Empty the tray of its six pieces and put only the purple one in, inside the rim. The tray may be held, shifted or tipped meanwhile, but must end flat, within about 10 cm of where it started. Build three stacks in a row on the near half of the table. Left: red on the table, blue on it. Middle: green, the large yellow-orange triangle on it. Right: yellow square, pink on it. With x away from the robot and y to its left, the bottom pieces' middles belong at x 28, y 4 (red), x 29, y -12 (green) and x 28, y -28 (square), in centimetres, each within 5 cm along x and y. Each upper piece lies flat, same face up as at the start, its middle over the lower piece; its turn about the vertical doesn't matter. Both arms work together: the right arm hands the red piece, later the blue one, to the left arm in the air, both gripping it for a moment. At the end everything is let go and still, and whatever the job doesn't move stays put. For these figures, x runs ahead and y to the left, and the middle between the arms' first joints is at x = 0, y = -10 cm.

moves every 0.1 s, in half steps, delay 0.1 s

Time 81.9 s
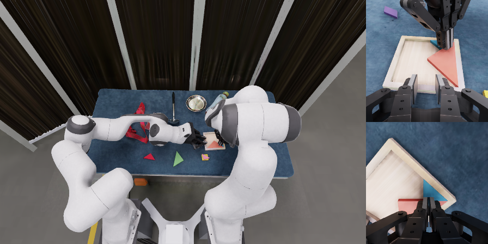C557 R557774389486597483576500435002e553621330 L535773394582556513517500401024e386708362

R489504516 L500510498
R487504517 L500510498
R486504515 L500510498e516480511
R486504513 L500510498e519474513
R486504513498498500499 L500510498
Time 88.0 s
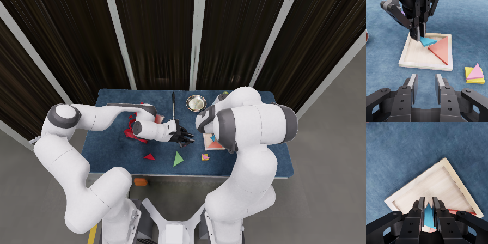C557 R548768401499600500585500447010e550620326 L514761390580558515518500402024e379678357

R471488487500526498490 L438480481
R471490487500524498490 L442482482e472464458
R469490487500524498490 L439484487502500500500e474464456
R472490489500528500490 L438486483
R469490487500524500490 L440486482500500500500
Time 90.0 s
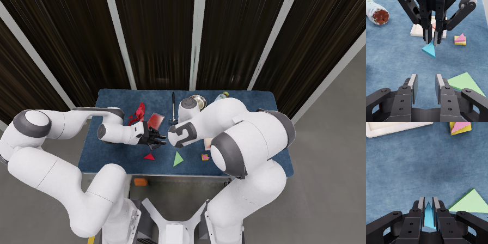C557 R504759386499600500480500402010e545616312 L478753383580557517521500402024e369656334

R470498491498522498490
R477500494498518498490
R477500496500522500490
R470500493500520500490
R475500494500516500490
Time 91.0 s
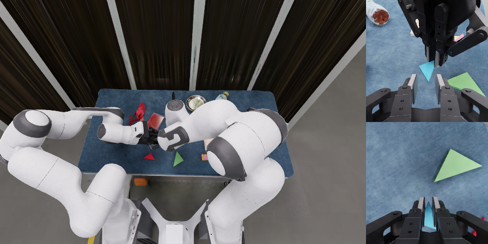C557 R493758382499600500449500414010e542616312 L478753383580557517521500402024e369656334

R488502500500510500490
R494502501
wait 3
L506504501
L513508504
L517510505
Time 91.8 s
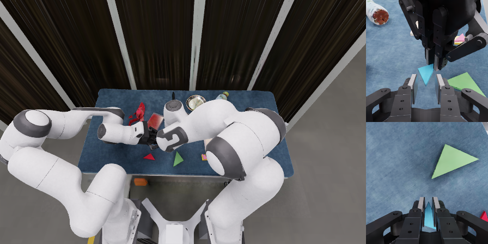C557 R491758382499600500445500416010e541616313 L479754383580558517521500402024e369657334

L515510505
L511508504500498500500
L511508504
L515508503
L511504502
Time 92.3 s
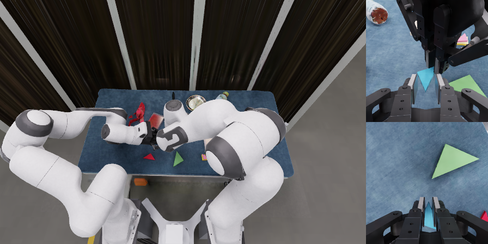C557 R491758382499600500445500416010e541616313 L482756384580558517521500402024e368659336

L503502504
L498500502500498500476
L498500500500498500476
L500500500500498500480
L500500498500500498489
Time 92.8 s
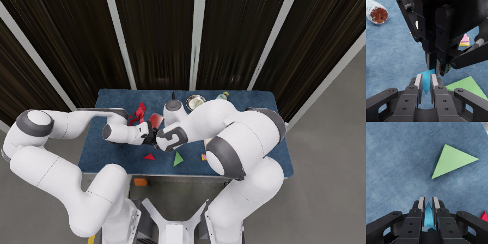C557 R491758382499600500445500416010e541616313 L483756385579558518522500402011e368661337

L502500498500500498490
L502500498500500498490
L500500500500500500490
L500500500
hold
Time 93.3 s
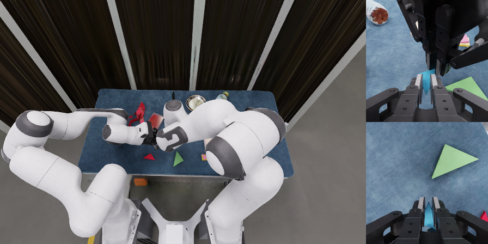C557 R491758382499600500445500416010e541616313 L483756385580558518522500402010e368661336

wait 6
R500500500500500500515
R500500500500500500515
R500500500500500500515
R499500496498500498506
R499502496 L499500504
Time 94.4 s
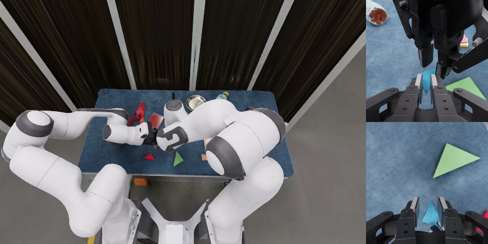C557 R491758383499600501445500416025e541616313 L483756384580558518522500402010e368661336

hold
hold
hold
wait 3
R505490495
R512480490
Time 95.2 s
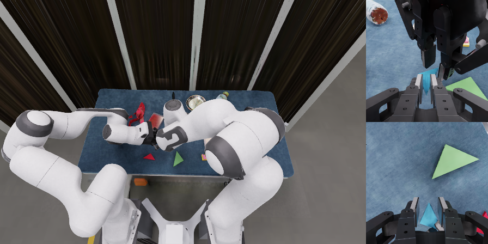C557 R491758382500600500445499416025e542616312 L483756384580558518522500402010e368661336

R536480487503486506500
R559488489504474509500
R575504497502476510475 L484500501
R572506505501480508475 L470500503
R567506508501480508479 L458498503
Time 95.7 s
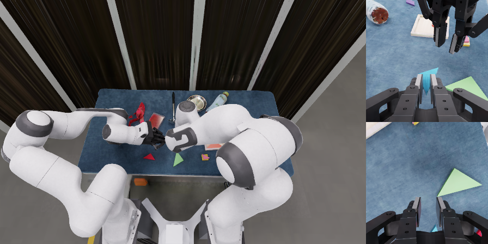C557 R504756380495600501459499409016e548614306 L481756385580558518522500402010e368660336

R570508508501480508488 L451504497
R570510508501482508500 L447512489
R567510510503482508500 L440516484500498500490
R567512510503480508500 L440518480
R569514510501480508499 L441520476
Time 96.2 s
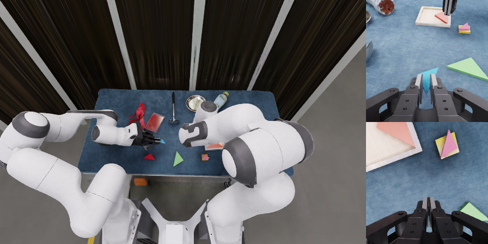C557 R521758383489599501476498403002e552614306 L468758384579558519523501403010e367657331

R567516512501480508499 L444522473
R568520514501480508499 L448526473
R564522515501482508499 L452528468500500500490
R560520516501484508499 L458528467
R539514511501488506499 L474518478
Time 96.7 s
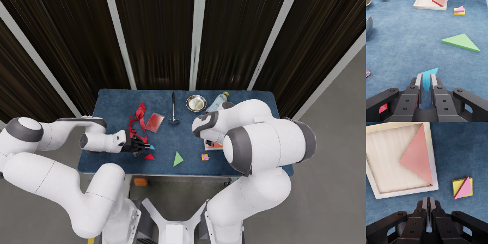C557 R539763386483598500493498400002e554615310 L454764377579558520524501403010e363659325

R526516508501488504499 L492518477
R519518505501486504499 L503518473500500500490
R523522506501488504499 L503520471
R520516509501492506499 L499516474
R515512505501492504499 L499512482
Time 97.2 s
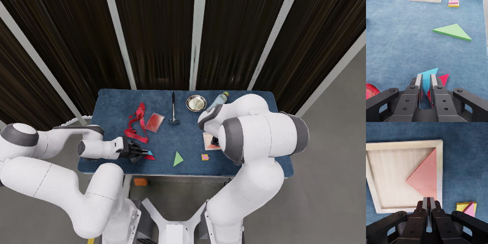C557 R546767387479598498504499400002e552616317 L452769371579558520525501403010e359662321

R511508504501494504499 L503510485
R507504503 L503512491
L499516496
L500514498
L502512500
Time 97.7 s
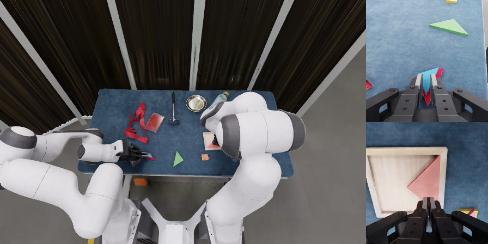C557 R547769388477597498507499400002e551617319 L452772369579558521525501403010e357665319

L502510498
L500508498
L502504498
Le504498509
hold
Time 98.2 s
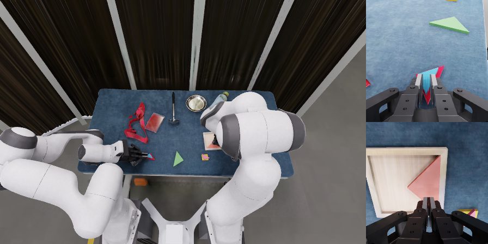C557 R548769388477597498507499400002e551617319 L452773369579558521525501403010e357666320

hold
hold
hold
hold
hold
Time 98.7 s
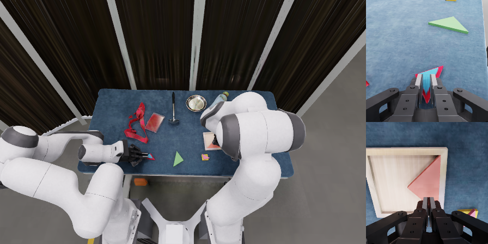C557 R548769388477597498507499400002e551617320 L452773368579558520524501403010e357666321

hold
R500514500 L500500500500498500514
R500528500 L500500500500500500514
R500530500 L487488517500500500514
R498520502 L473474533500500500506
R498506502 L476464535
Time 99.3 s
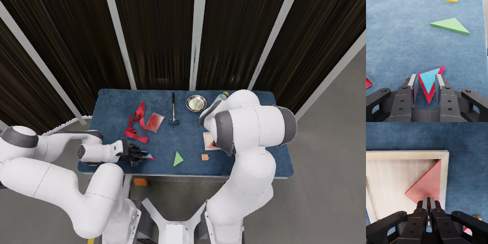C557 R548773387477597497508499400002e548619324 L450772370579557521525501403024e358664321

R500506500 L490462522
R500506500 L500456514
R500506500 L493446519
R499504506 L497446515
R498504513 L503454506
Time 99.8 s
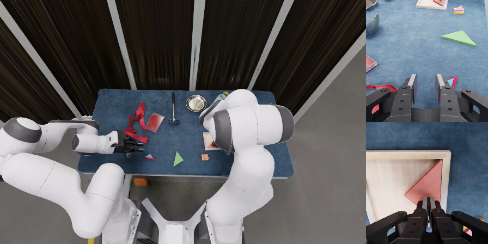C557 R547774388477597498507499400002e547620326 L447760376579558521525501403024e365654323

R497504517 L506478497
R499506516 L500494498
R499504516 Le484514489
R501506516 Le484516491
R501506516
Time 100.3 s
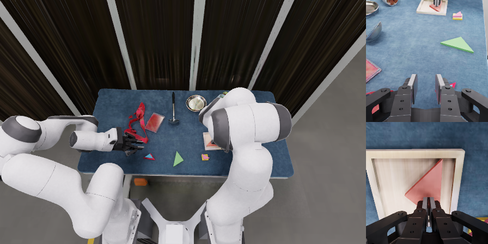C557 R547774392476597498507500400002e546621328 L448755376579558520525501403024e367649321

R500504514
R501506508
R502506502
R502498498
R502490498
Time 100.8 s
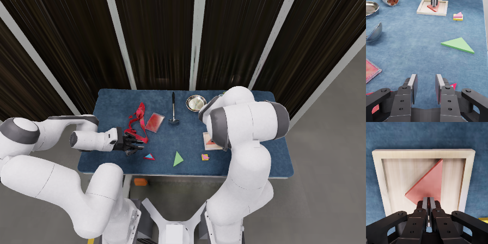C557 R546774394477597498507500400002e546621329 L448756377579558521525501403024e366650320

R502488498
R504488499502500489540
R504492499503500481540
R504496501502500477540
R507498505500500480540
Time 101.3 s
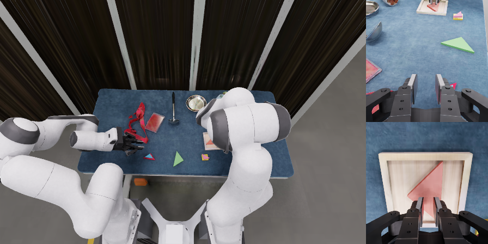C557 R547773395485599499508500400019e545621327 L448756377579558521525501403024e366650320

R514500508500500480540
R509504504502500477531
R502504500501500486522 Le493508495
R502502498501500494513 Le493508495
R506498501
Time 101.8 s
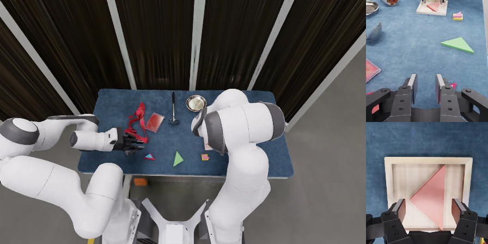C557 R548773396500600500508500400061e542621327 L448756376579558521525501403024e366650320

hold
hold
hold
hold
hold
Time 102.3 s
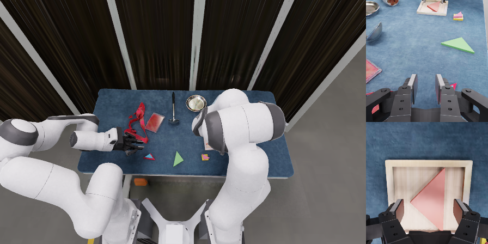C557 R549773396501600500508500400063e542621327 L448756377579558521525501403024e365651319

R498504500
R498510502
R499516504
R499516506
R499512504
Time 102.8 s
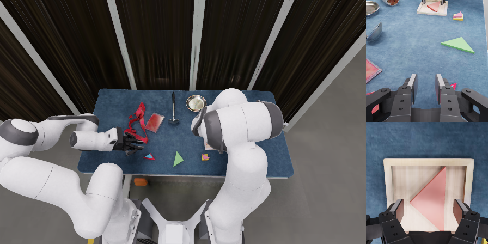C557 R549775396501600500508500400063e542622328 L448756377579558521525501403024e365651319

R500510502
R502508502
R502506502
hold
hold
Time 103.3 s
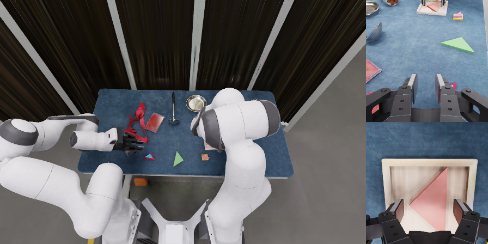C557 R549777396500600500508500400063e541623330 L448756376579558521525501403024e365651319

hold
R500500502500498502460
R500500502500500500460
R500500502500500500460
R500500500500500500460
R500502498500500500460
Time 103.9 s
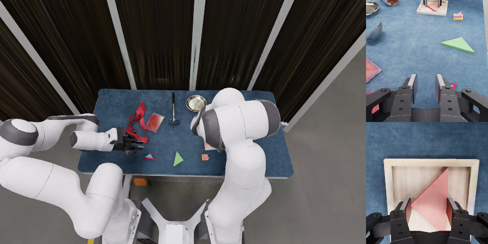C557 R549776397500600500508500400044e541623330 L448756376579558521525501403024e365651319

R500502498500500500460
R500502498500500500460
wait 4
R500490498
R500480498
R484464491500492500490
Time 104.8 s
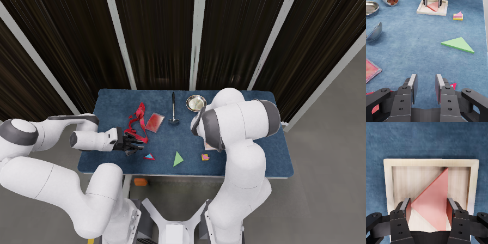C557 R549776397500600500508500400044e541622329 L448756376579558521525501403024e365651319

R466456482500482500490
R448466471500482500490
R443478465500486500490
R446486469500488500490
R444486469500488500490
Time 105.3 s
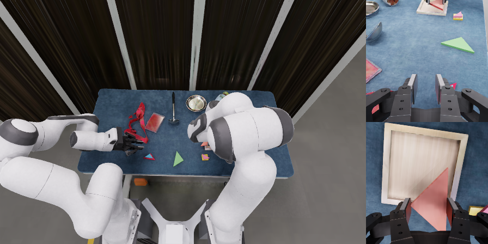C557 R538769391500600500522500402044e545618320 L448756376579558521525501403024e365651319

R441488468500488500490
R443490467500488500490
R441492468500488500490
R439494468500488502490
R441494468500488502490
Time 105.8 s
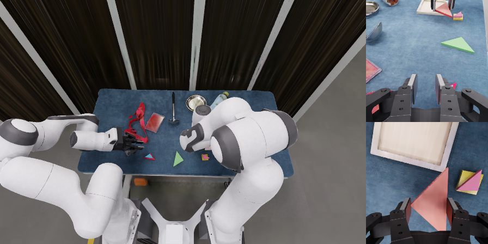C557 R523767383501600500533500406044e546616315 L448756376579558521525501403024e365651319

R439496468500488500490
R441498468500486500490
R441500468500488500490
R442506470500488500490
R446510473500488500490
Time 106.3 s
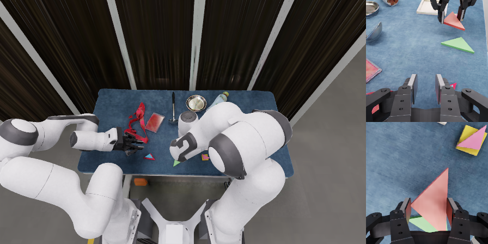C557 R507767374501600500545499411044e543616313 L448756376579558521525501403024e365651319

R451510476500490500490
R465506484500494502490
R476508492500492502490
R481514493500490502490
R481514493502492500490
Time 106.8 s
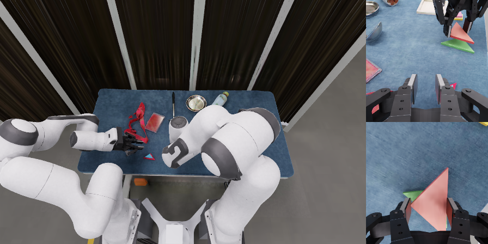C557 R497770369500600499553499415044e538617313 L448756376579558521525501403024e365651319

R483510495502494500490
R489506498500494500490
R496508501
R498512502
R498510502
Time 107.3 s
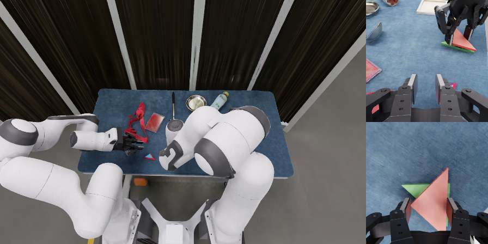C557 R495774367501600500557499418044e533619315 L448756376579558521525501403024e365651319

R498508502
R497504505
R499502504
hold
hold
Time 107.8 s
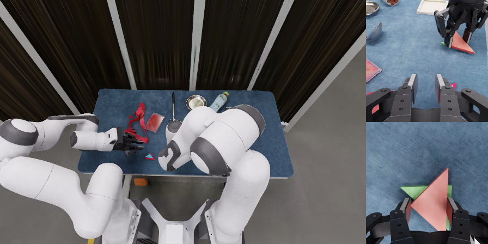C557 R495776367501600500557499418044e531620316 L448756376579558521525501403024e365651319

hold
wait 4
R500498500500500500516
R500498500500500500516
R500500498500500500516
R502500498500500500510
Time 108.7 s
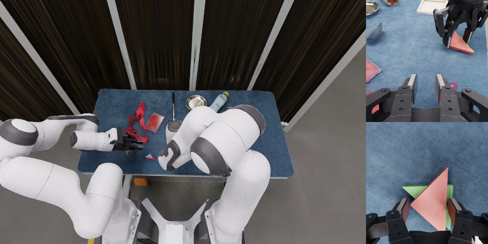C557 R494775368501600500557500418055e531620316 L448756376579558521525501403024e365651319

hold
hold
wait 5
R500488502
R500476502
R518468511500496500500
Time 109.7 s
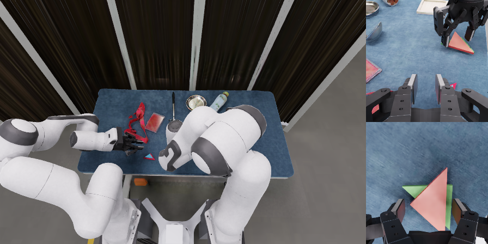C557 R495774368500600500557500418060e533619316 L448756376579558521525501403024e365651319

R538468520500490500500
R557480535500488500483
R562486538498490500483
R559490536498492498486
R557492536500492500500
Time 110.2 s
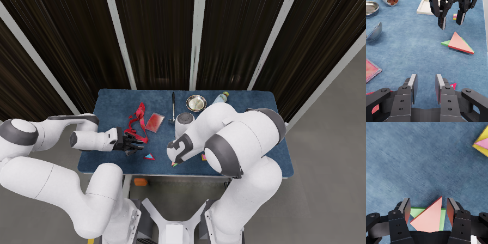C557 R506768375500600500563500422045e541617314 L448756376579558521525501403024e365651319

R558492538500492500500
R559494536500492500500
R557494536498490500500
R556496539498490500500
R558498538500492500500
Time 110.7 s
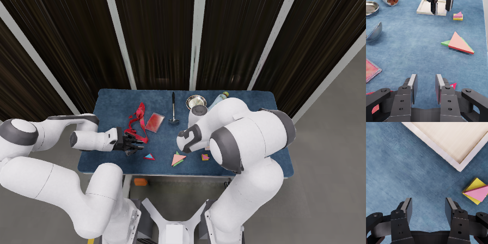C557 R523766385500600500570500428043e546616316 L448756376579558521525501403024e365651319

R558500540500492500500
R557500536500492500500
R558500540498492500500
R558500538498492500500
R558502538498492500500
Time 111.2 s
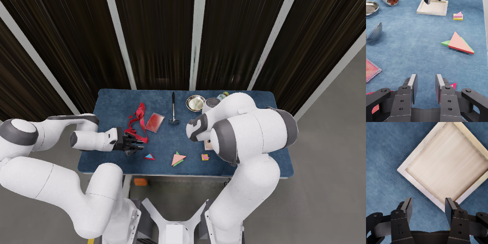C557 R537766394500600500574500433043e547617319 L448756376579558521525501403024e365651319

R558502538500492500500
R558502538500490500500
R556502541500490500500
R556502539498492500500
R558504538498492500500
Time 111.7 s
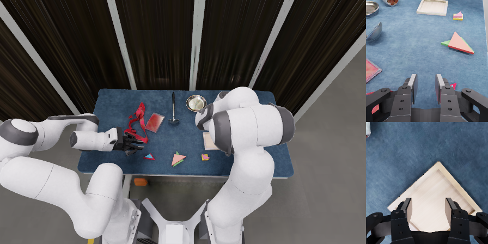C557 R552766404500600501579500439043e547620325 L448756376579558521525501403024e365651319

R558504538498492500500
R556504539500492500500
R554504539500492500500
R554506541498490502500
R556506541498490502500
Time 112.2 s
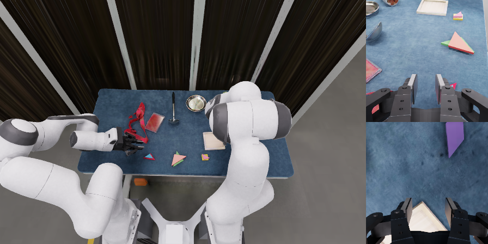C557 R569767415501600500584500446043e549624334 L448756376579558521525501403024e365651319

R556508541498492502500
R549508536500492500500
R540508531500494500500
R531506525500496502500
R515504514
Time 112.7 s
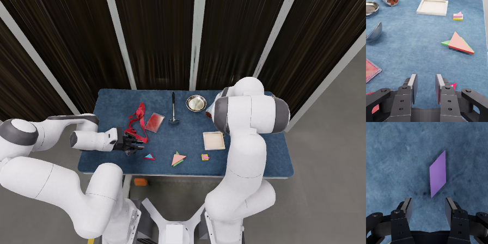C557 R582768423501600500587500451043e551628341 L448756376579558521525501403024e365651319

R512504512498496502500
R512508512
R517510513500496500500
R514508512
R508504511500496500500
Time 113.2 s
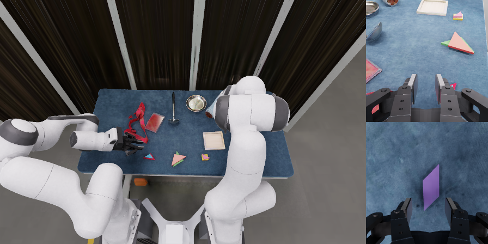C557 R586770425500600500588500453043e553630344 L448756376579558521525501403024e365651319

R508504511
R510508508
R512508508500496502500
R505504507
R501502506
